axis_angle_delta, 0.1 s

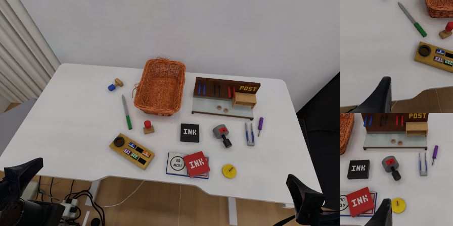R 98 -294 350, 79 7 -60, 7 -100 -2, 100. L 89 283 339, 74 -10 -66, -11 -99 3, 100. Camera -1 -35 681, 55 6 -83, 10 -99 0

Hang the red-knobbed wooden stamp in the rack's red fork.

right position: 0.4 0.7 -0.4; rotation: -0.01 0.53 0.85 4.1; gripper: 6.0
